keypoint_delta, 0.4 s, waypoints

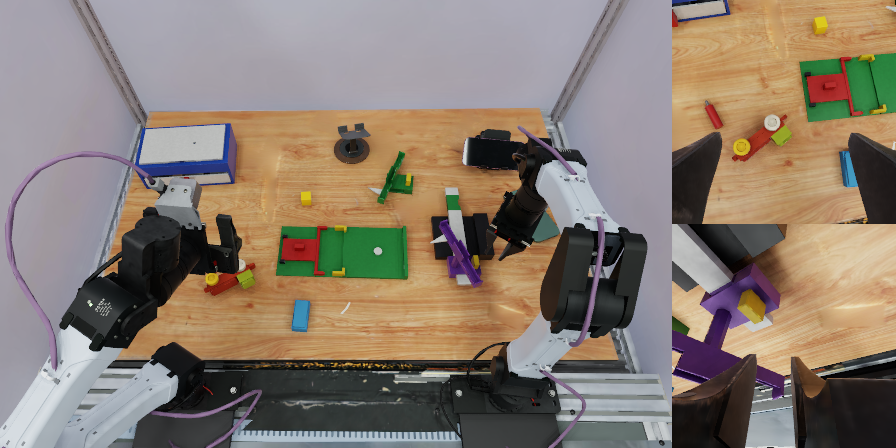R 308 846 453, -7 100 2, 83 7 -56, 24. L -231 700 405, 19 46 87, 98 -7 -17, 90. Camera 958, -2 85 52, 100 2 0

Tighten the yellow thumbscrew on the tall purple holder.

R504515508478495486491501518 L500500500500499500500499500
